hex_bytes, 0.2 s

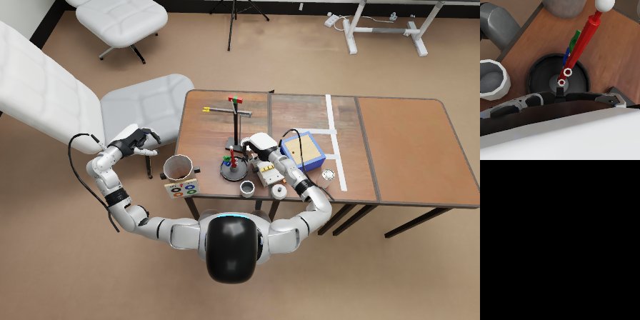R 28 964 552, -62 78 -12, -40 -18 90, 11, tips -19 123 165, -20 144 169, -20 111 95, -39 113 88, -57 125 83. L -291 803 503, 77 64 2, 1 -4 100, 26, tips 5 115 170, 5 154 172, 13 112 98, 34 115 95, 53 125 92. Camera 1067, 0 87 49, 100 0 0

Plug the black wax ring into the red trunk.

80D806847800800800ED0800800800800800800800800800800800800800800800800800800800800800B57800800800800800800800800800800800800800800800
